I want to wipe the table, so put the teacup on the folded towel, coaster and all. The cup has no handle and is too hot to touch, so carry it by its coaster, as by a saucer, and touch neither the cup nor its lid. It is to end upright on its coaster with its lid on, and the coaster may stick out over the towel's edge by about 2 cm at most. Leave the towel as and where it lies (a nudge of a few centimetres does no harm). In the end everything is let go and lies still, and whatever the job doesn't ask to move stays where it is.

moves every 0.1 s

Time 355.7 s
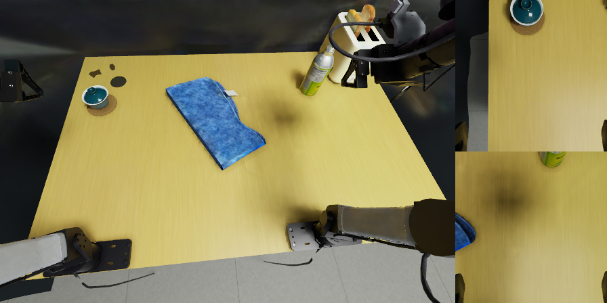C562 R579579335496589546600501508098 L400579321496588546600500509098

L499505504501500500492
L499510508502500500492
L498521516505499501500
L497526523508498501500
L497521524510498502500
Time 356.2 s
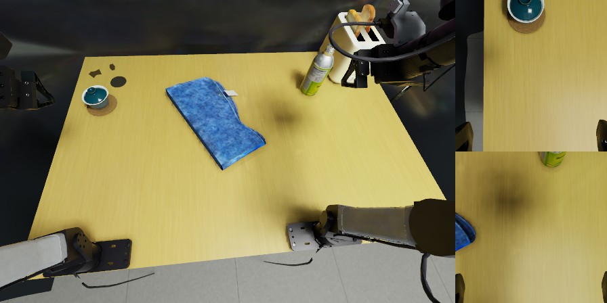C562 R579579335496589546600501508098 L400587323496589546600499509091

L495518529513497503500
L494518532515497503500
L494521532516497503500
L494522534517497504506
L493521536519496504506
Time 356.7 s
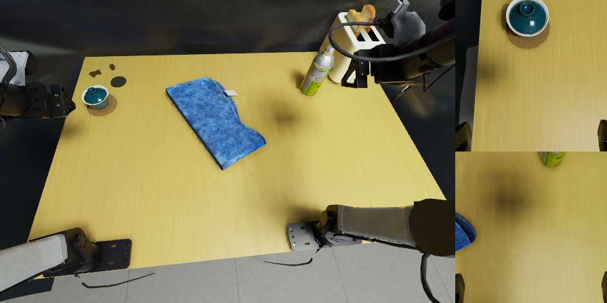C562 R579579335496589546600501508098 L399603332494584554599499511095

L493519537519496504500
L492517537520496504500
L492517538521496505500
L492519537520496504500
L492522537518496504500
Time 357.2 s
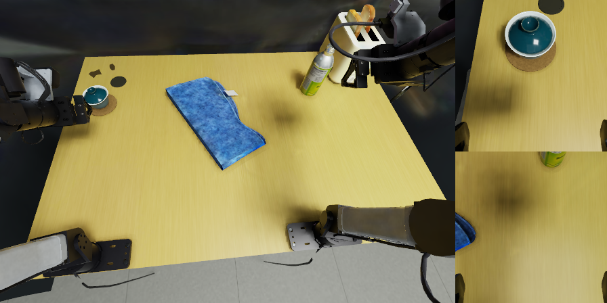C562 R579579335496589546600501508098 L398618342490574567599500515096

L492522537518496504500
L493520536518496504500
L494508528516497503500
L494503526515497503500
L494500524514497503500
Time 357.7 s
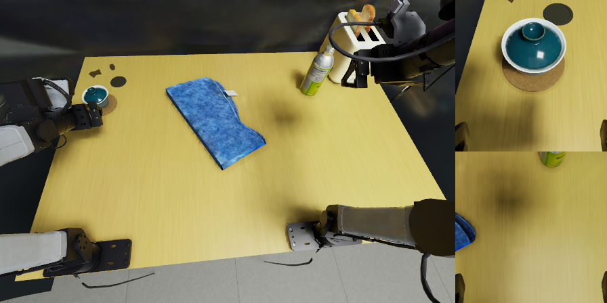C562 R579579335496589546600501508098 L397629350486565575598501518096

L495506521512497502500
L497509516509498502500
L497506514508498502500
L498501513508498502500
L498498511507499501500
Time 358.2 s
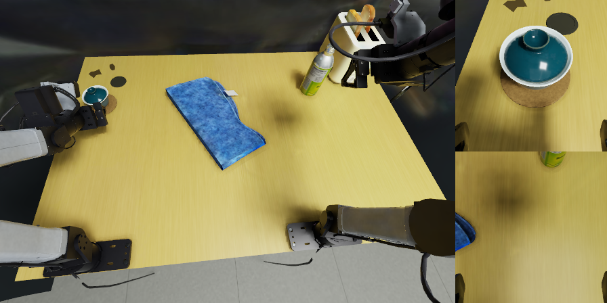C562 R579579335496589546600501508098 L396634354484559579598501519096

L499500508505499501500
L499502507504499500500
L499506506504499500500
L499508506503499500500
L499506505
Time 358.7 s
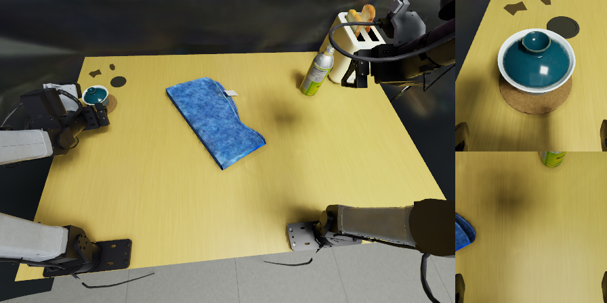C562 R579579335496589546600501508098 L396636356484557581598500519096

L500502505503499500500
L500499503503499500500
L500499502
hold
hold
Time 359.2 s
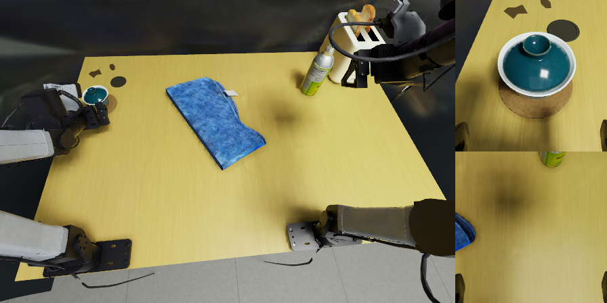C562 R579579335496589546600501508098 L395636357484555582598500520096

hold
hold
hold
hold
hold
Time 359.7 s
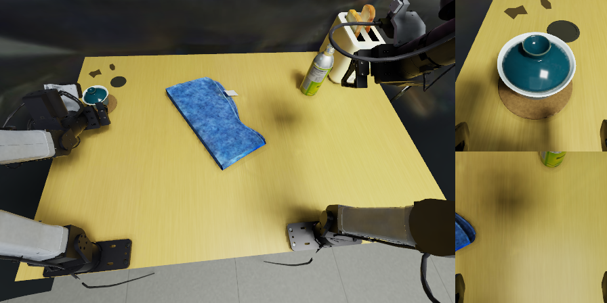C562 R579579335496589546600501508098 L396636357483555582598500520096

hold
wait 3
L500503501
L500506503
L500512507
L500515510
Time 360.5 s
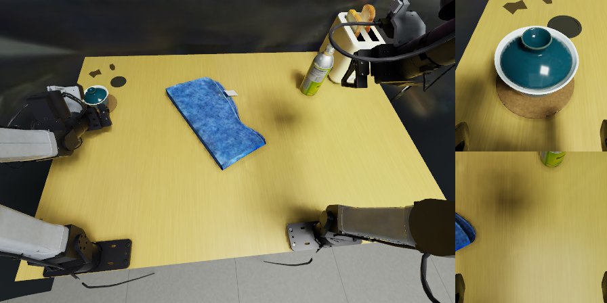C562 R579579335496589546600501508098 L396640358483556581598500520096

L500516514
L500514517
L499509520504500501500
L498505522505499502500
L496502521506499502500
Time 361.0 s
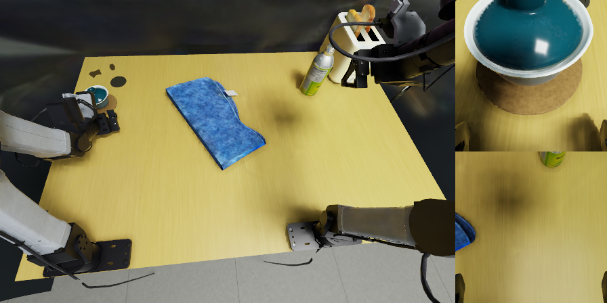C562 R579579335496589546600501508098 L397650361484559579598500520096

L496502519505499501500
L495503517505500501500
L496507514503500501500
L496511512
L497516509
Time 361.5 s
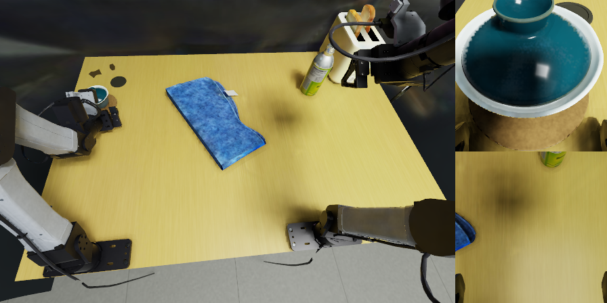C562 R579579335496589546600501508098 L396651367482552584598501521096

L497518508
L497519507495500499500
L498519505494500498500
L498519505493500498500
L498520504492500498500
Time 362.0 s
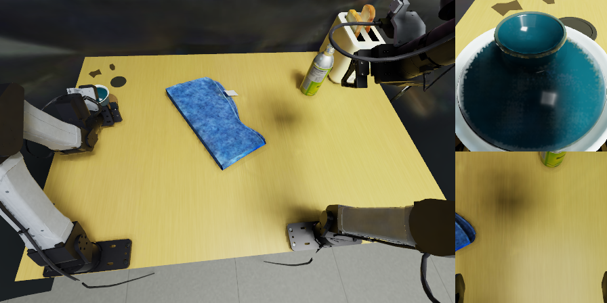C562 R579579335496589546600501508098 L394651373481548586598501521097

L498520504492501498500
L499520500492501498500
L500520496491501498500
L501520493491501498488
L501520493491501498488
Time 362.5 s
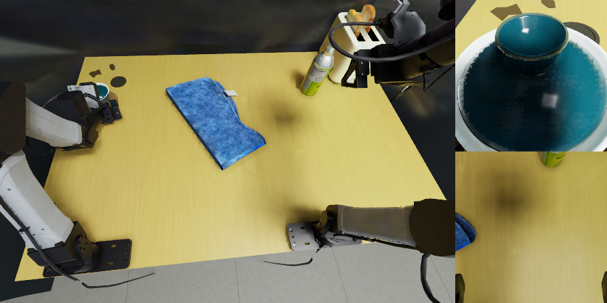C562 R579579335496589546600501508098 L394651375481548586598501521095

L501520493491501498490
L501520493491501498490
L501520493491501498490
L501520493491501498490
L501520493491501498490
L500509495495501499490
L500498497499500500490
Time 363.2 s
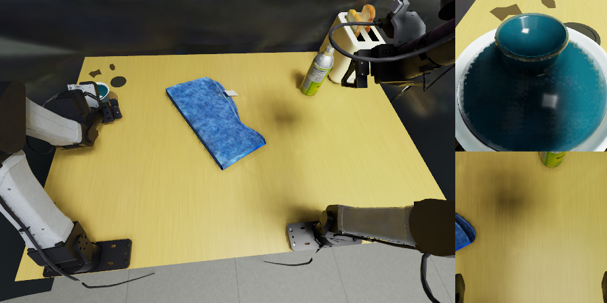C562 R579579335496589546600501508098 L394651375481549585598501521095

L501498497
L501499497
L500499497
L500499497
L500499497
L500499497
L501499497
L501499497
L501499497
L500499497
L501499497
L500499497
L500499497
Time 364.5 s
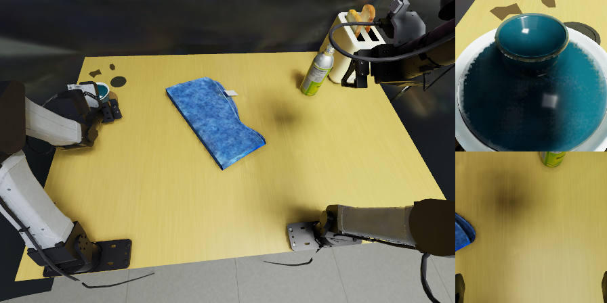C562 R579579335496589546600501508098 L394651375481549585598501521095

L500499497
L501499498
L501499498
L501499498
L500499497
L500499497
L500499498
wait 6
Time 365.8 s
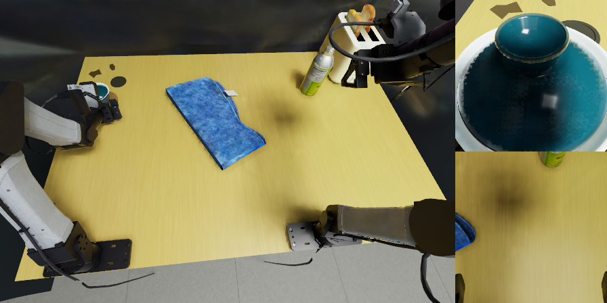C562 R579579335496589546600501508098 L394651375481550585598501521095

hold
L500496500
L500492500
L501483500
L502474502
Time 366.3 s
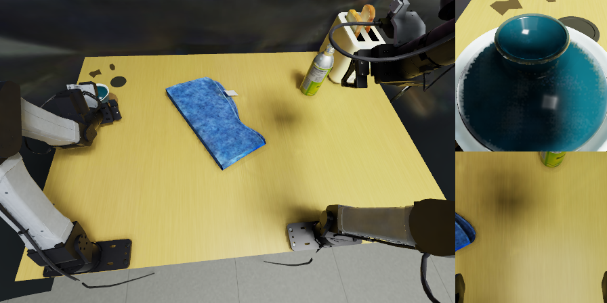C562 R579579335496589546600501508098 L394651373482553583598501521095

L512462504503503500490
L520451507505506500490
L533448511508509501490
L540448514511510501490
L538455515512509501490
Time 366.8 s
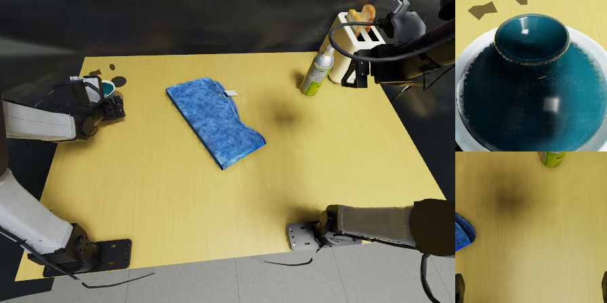C562 R579579335496589546600501508098 L404643371489558581599501513095

L538459514512509501490
L538459514512509500490
L535456516513508500490
L537452517514509500490
L539451518515510499490
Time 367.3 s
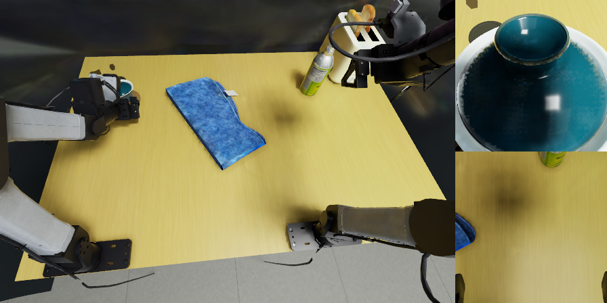C562 R579579335496589546600501508098 L419640369499559580600501501095

L537452519515509499490
L541452520516510499490
L543453521516510498490
L541452523517510498490
L543451525518510497490
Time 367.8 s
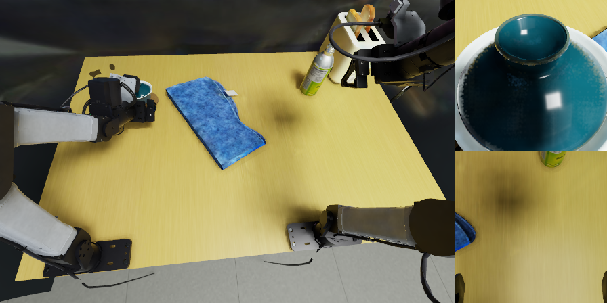C562 R579579335496589546600501508098 L435639367510560579599500487095

L545452526518510497490
L543454526518510497490
L546457525517510496490
L547462524516510496490
L545465524515510496490
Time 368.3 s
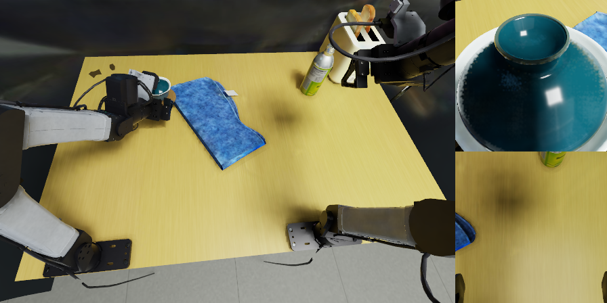C562 R579579335496589546600501508098 L450636368521557579597500474095

L548468524514510496490
L549468523514510496490
L546467523514509496490
L549468522514509495490
L550469522514509495490
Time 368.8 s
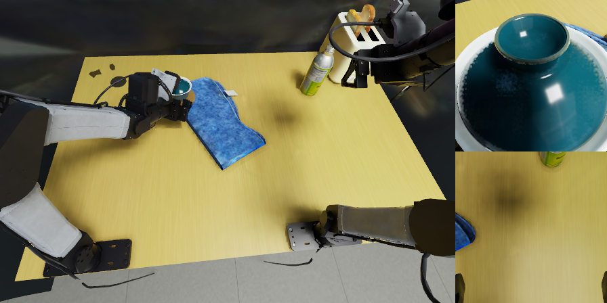C562 R579579335496589546600501508098 L466635369531556577593500463095

L547470521513508495490
L549471520513508495490
L550472520513508495490
L542478521513506494490
L533484520513504494490
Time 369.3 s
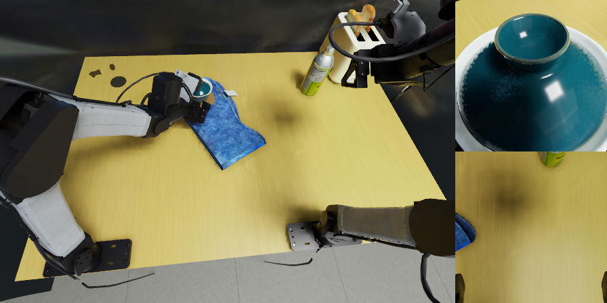C562 R579579335496589546600501508098 L481638369539556573588500453095

L521486519512502495490
L515482521513500494490
L514478522513500494490
L514479521513500495490
L513484519511500496490
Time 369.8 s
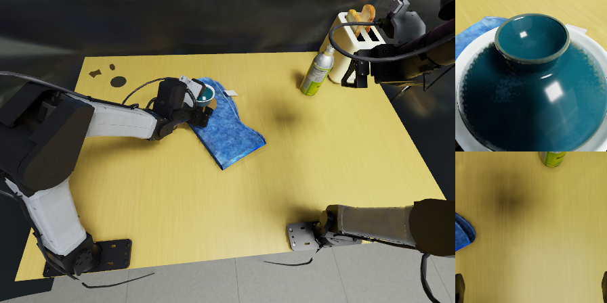C562 R579579335496589546600501508098 L482642369539557572588500452095

L512488518509500498490
L511487517509500498490
L510490515508500498490
L509493513507500498490
L508495512506500499490
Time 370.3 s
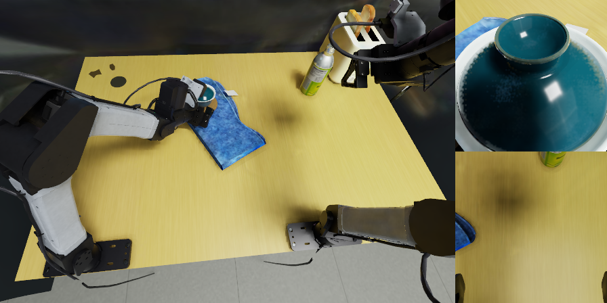C562 R579579335496589546600501508098 L483643369539557572588501452095

L508496512506500499490
L508498511505500499490
L507501510505500499490
L507502510504500499490
L507502510504500499490
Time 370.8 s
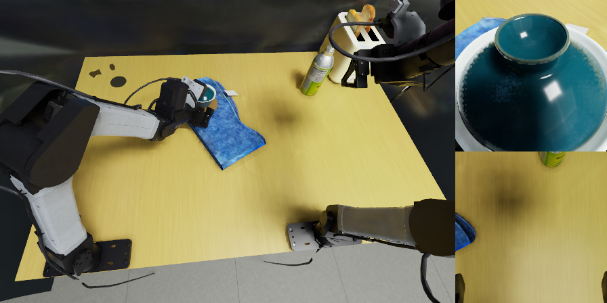C562 R579579335496589546600501508098 L483643369538557573588502452095

L507502509504500499490
L506501509504500499490
L506501509504500499490
L506501509503500499490
L506501509503500499490
L506501509503500499490
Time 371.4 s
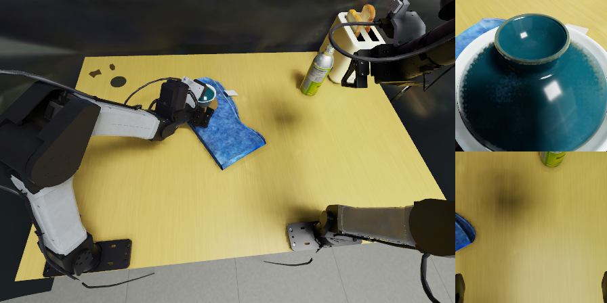C562 R579579335496589546600501508098 L483643369539557573587503452095

L506501509503500499490
L506501509503500499490
L505501507503500499490
L503501504
L502501501
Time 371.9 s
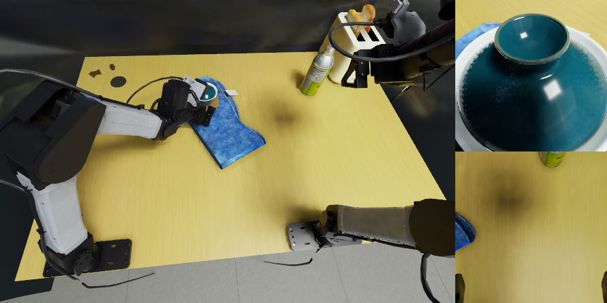C562 R579579335496589546600501508098 L484644371539555574587503452095

hold
hold
hold
hold
hold
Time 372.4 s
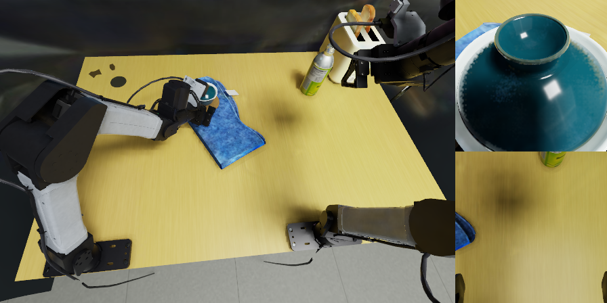C562 R579579335496589546600501508098 L485644372539554574588503452095

hold
L501500500500500500514
L500500500500500500505
hold
hold
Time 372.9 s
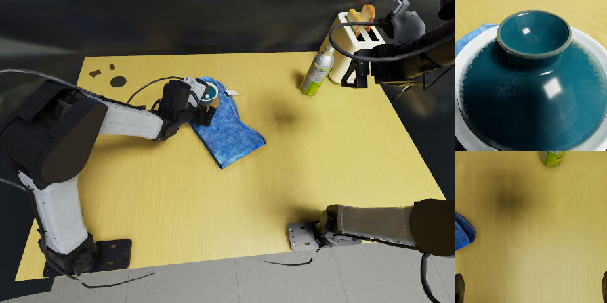C562 R579579335496589546600501508098 L485644372539554575588503452098

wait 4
L500496501501500499500
L501492502502500499500
L501488502504500498500
L501483502505500497500
L500479501506500497500
L500474500506500497500
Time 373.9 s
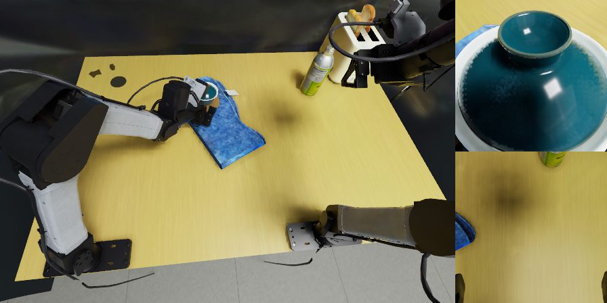C562 R579579335496589546600501508098 L485644372539553575588503452098

L498470496506500497500
L496465492505500497500
L492459485505500497500
L490456480505500497500
L487450475506500497500
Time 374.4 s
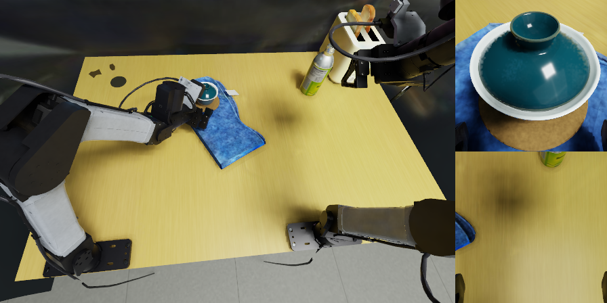C562 R579579335496589546600501508098 L482639366539554575588503452098

L486445473506500497500
L486443474506500497500
L487444475506500497500
L490453480505500497500
L492463484503500498500
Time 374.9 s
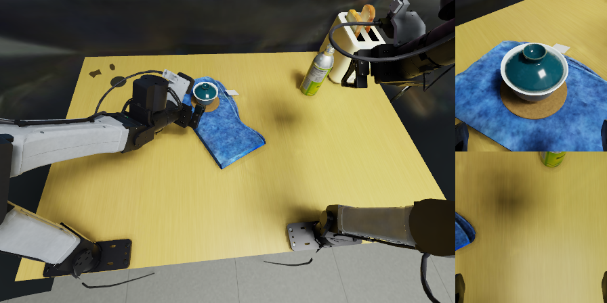C562 R579579335496589546600501508098 L477623357540550576588503452098

L495475490
L497483494
L498484496503499498500
L499482498504499498500
L499481499505499497500
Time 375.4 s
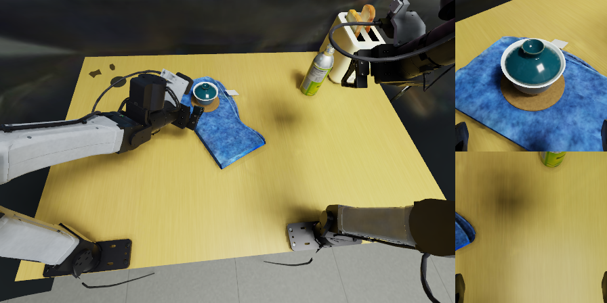C562 R579579335496589546600501508098 L476623355540553575587503451098

L499480500505499497500
L498479500506499497500
L498480500506499497500
L498480500506499497500
L499478501506499497500
L499477501506499497500
